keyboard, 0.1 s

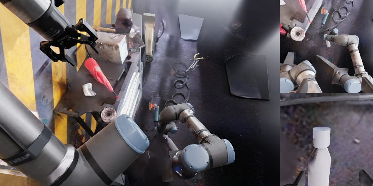R 313 1696 588, 13 97 -20, 82 1 57, 87. L -179 320 358, 32 94 13, 91 -34 25, 87. Camera 1850, -2 82 57, 100 2 0

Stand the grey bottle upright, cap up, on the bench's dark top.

R> d3 f9 s16
